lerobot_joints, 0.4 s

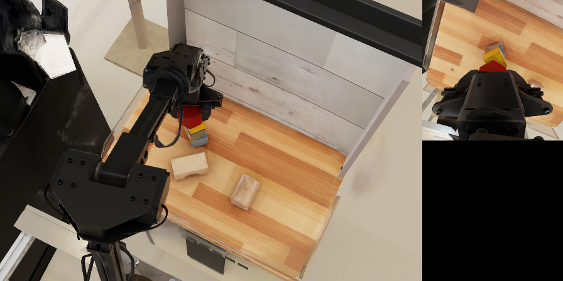R joints 14 12 18 2 59 -11, 313 69 132, 1 1 -100, 39 -92 0, 39. Camera -8 -130 912, 34 17 -92, 45 -89 0
{"j1.pos": 13.9, "j2.pos": 11.6, "j3.pos": 18.1, "j4.pos": 1.9, "j5.pos": 59.0, "j6.pos": -11.1, "grip.pos": 69}

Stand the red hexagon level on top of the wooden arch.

{"j1.pos": 13.3, "j2.pos": 2.5, "j3.pos": 31.3, "j4.pos": 1.4, "j5.pos": 54.8, "j6.pos": -11.6, "grip.pos": 0}
